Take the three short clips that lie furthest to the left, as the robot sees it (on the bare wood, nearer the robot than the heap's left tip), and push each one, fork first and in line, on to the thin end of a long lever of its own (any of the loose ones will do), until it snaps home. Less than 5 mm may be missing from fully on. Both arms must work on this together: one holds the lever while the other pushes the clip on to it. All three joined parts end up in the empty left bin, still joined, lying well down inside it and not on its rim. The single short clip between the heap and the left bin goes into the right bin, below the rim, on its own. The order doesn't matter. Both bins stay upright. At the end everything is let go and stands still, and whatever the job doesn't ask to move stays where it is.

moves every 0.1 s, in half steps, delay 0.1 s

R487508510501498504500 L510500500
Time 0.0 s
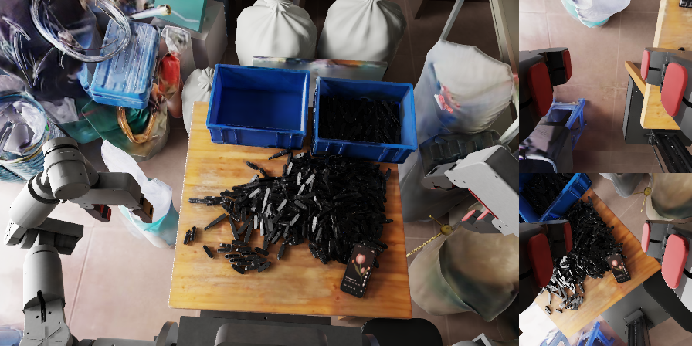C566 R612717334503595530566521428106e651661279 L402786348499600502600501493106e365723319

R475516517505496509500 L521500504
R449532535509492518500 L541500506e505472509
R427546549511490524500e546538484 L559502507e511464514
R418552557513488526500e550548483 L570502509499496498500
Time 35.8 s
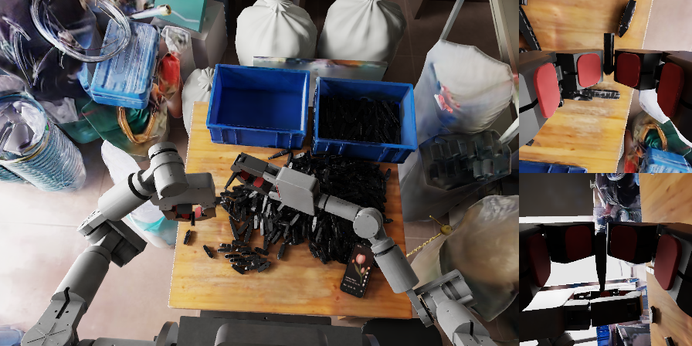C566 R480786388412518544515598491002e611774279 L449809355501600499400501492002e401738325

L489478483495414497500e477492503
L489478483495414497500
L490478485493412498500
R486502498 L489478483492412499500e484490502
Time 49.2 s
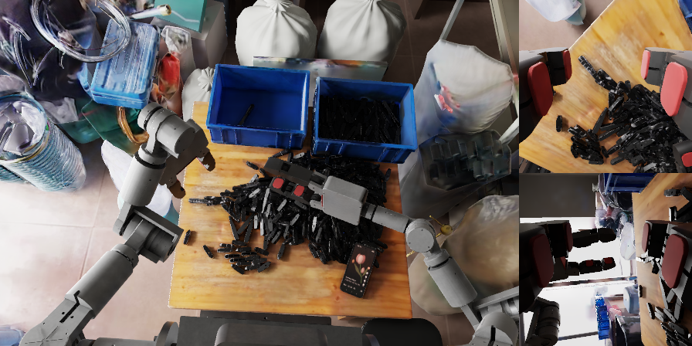C566 R512780378412517544515599491106e645768270 L448794381504599510568490572106e425731324

L466552463486412501500
L475556471488438501500
L488556484493464501500e470530498
L495544494497484500500e460524504
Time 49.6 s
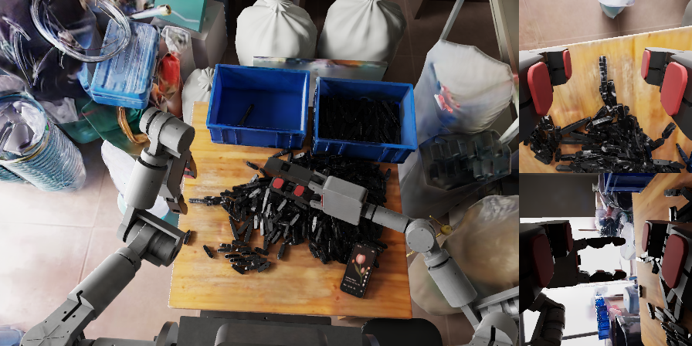C566 R512780378412517544515599491106e645768270 L442806374500600501520499598106e425736322

L500530497
L497516500
L500504500
hold
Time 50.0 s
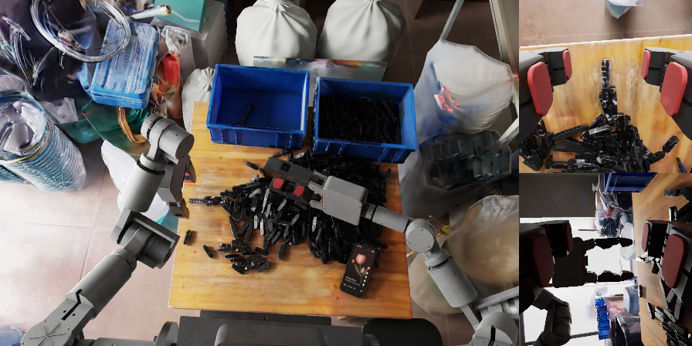C566 R512780378412517544515599491106e645768270 L441811373501600500516500599106e421740322

hold
L502506499498500501494
L500510497498502501494
L502510499500502500488
L500512500500500500488e474502505
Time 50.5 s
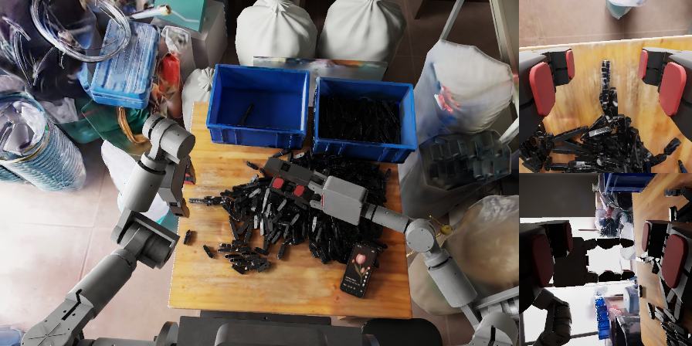C566 R512780378412517544515599491106e645768270 L441813373500600500516500599096e420740322

L500512500500500500488e468500507
L502514496499500498488
L499514498500500500492
L500516500500500500488
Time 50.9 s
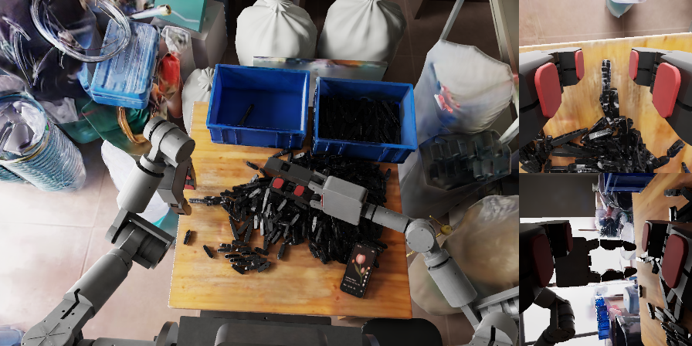C566 R512780378412517544515599491106e645768270 L441815373500600500517500599058e416741322

L500516500500500500506e478500504
L500514500500500500488e474498505
L499512498498500501515
L500508500
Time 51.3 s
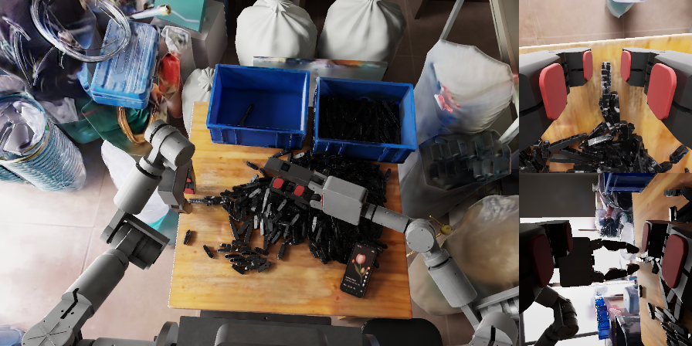C566 R512780378412517544515599491106e645768270 L441818373500600500517500599048e413742323

L500506500
L500506500500500500509e482500504
L500504500e480498503
hold
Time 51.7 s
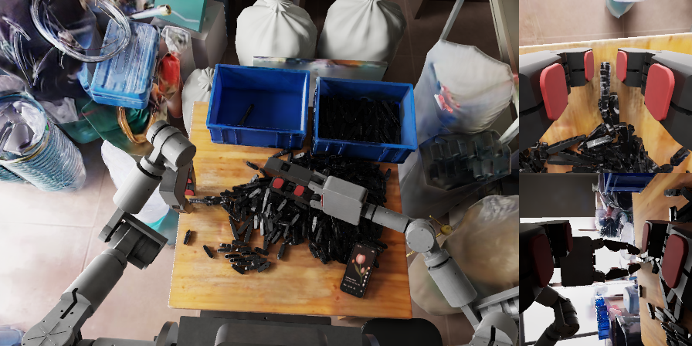C566 R512780378412517544515599491106e645768270 L442819373500600500517500599043e412742323

hold
hold
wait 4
L500502500502500499494
L500502500502500499494
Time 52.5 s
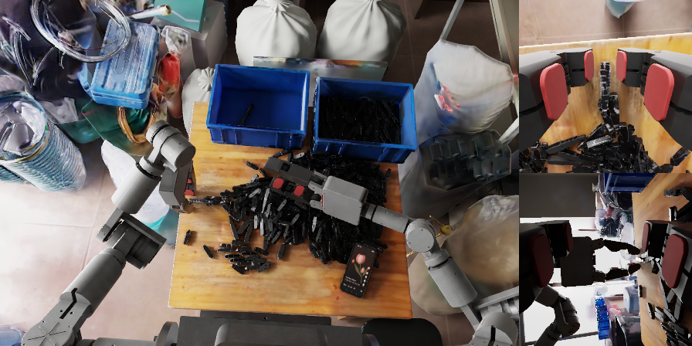C566 R512780378412517544515599491106e645768270 L442819373500600500517500599036e411742323

L499504498500500500488
L500504500500500500488
L500506500500500500493e487498503
L500506500500500500490e484496502
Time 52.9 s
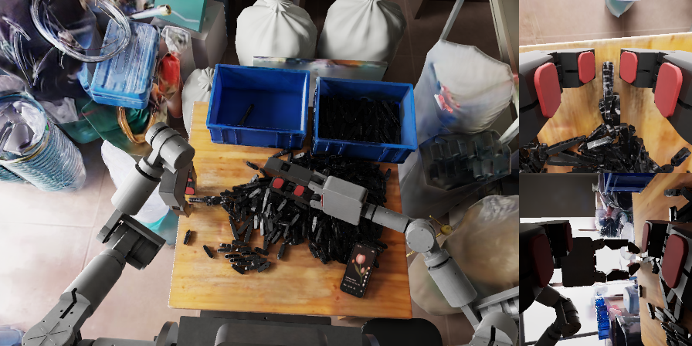C566 R512780378412517544515599491106e645768270 L442820373501600500517500599015e410743323

R490500487 L499504498500500500496
R480500475
R459498451 L500492500
R440498430 L500484500500500500504
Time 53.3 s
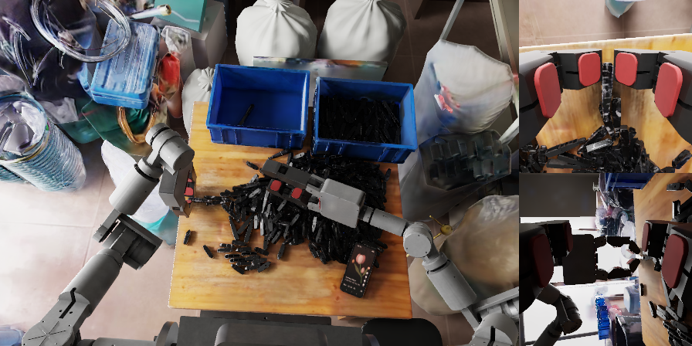C566 R509780375412517545515599492106e644769268 L441821373500600500517500599003e408742323

R429498416e484522467 L500464497499506498500
R432498416e469534461 L502444499499512498500
R432496416 L505442496500536497500
R430498417 L505448491501556494500e474460515
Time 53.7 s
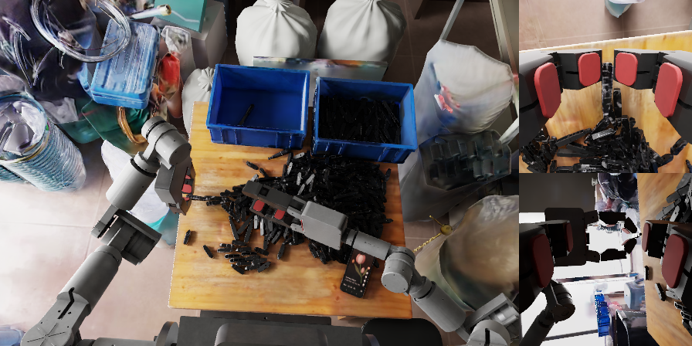C566 R495780357412517545515599492106e640774261 L441812373501600499525500597003e408737325

R430500417 L511458489499572493500e467462513
R428492417e478508497 L507466487499580493500
R425500447 L509470485501580492500
R421506470 L510468487501580492500
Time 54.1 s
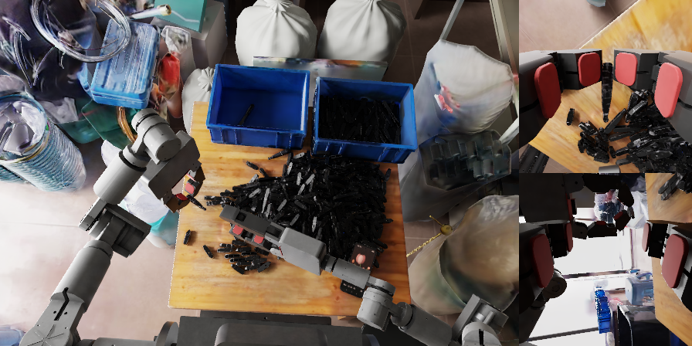C566 R479779339412517544515599491106e633778257 L443804370506600497571498570003e403730328

R416518502 L510468487503580490500
R411526529e389524498 L512470486504582489500
R420520534e398516499 L512474483505582491500
R432512533 L514474479507582489500
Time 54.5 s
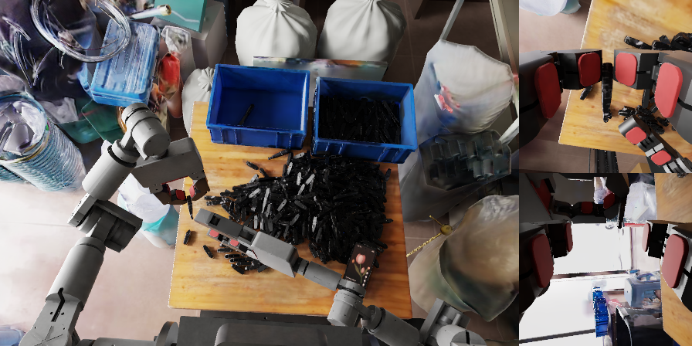C566 R461784341412517544516598492106e614783255 L446798367511599495598490516003e399725329

R451506518 L514478479507578489500
R471500512 L514480479507574489500
R488502507e466504483 L510486484504552492500
R497500502e470506475 L507490489503534495500
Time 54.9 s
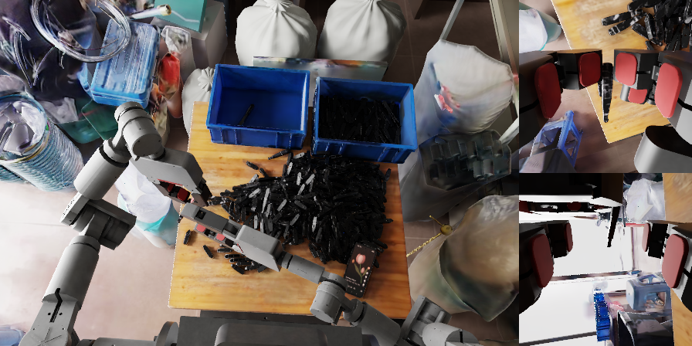C566 R452786345412517544515598492106e604784257 L449793362515599492591483461003e396723329

L503494495503516498500
L500500500
hold
hold
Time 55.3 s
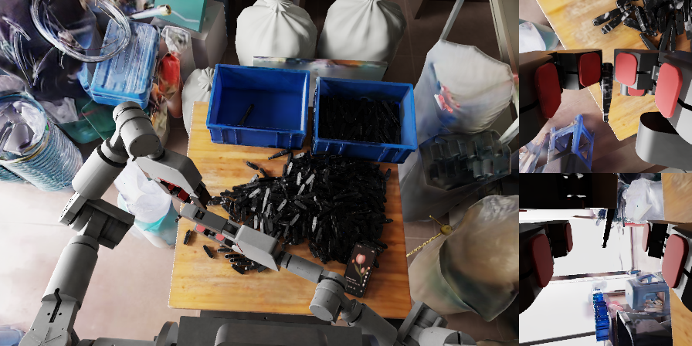C566 R452787345412518544515598491106e600784254 L449792362516598492586482451003e395722329

R492504506
R484508515499500498500
R472508522
R464510526e455492510
R469508522e458494505
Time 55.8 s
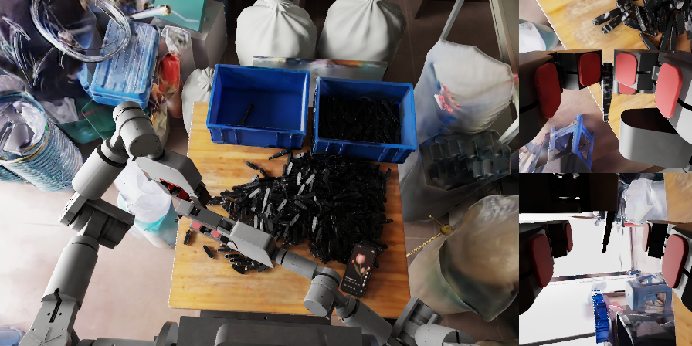C566 R448788349412518544516598491106e597783256 L449792362516598492586482451003e395722329

R475504514
R486500508500500500460
R497500502500500500460
R500498500500500500460
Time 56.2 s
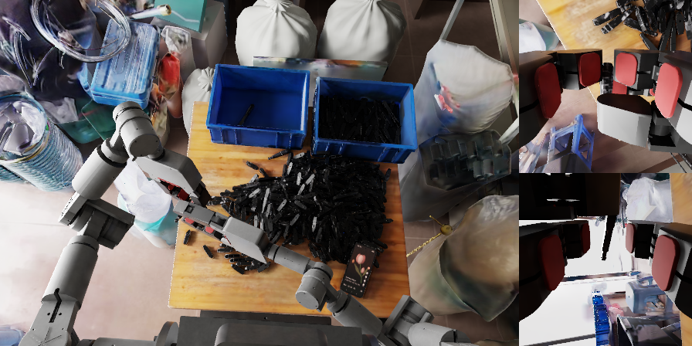C566 R444789351412518544516598491061e591782258 L449792362516598492586482451003e395722329

R500502500500500500460
R501502502502500499490
R500498500500500500481
hold
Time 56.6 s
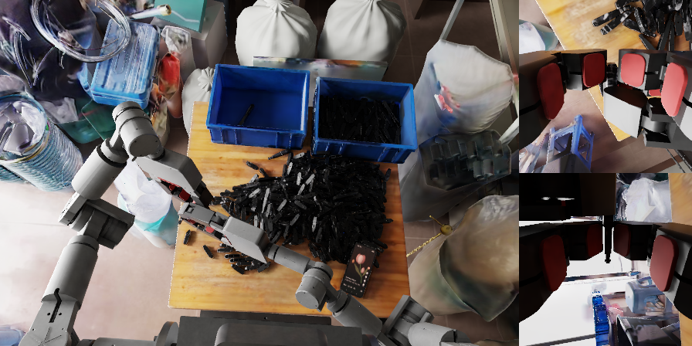C566 R444789351412518544516598491004e591782258 L450791362517598493586482452002e395722329

hold
hold
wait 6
R492502503
R485504507
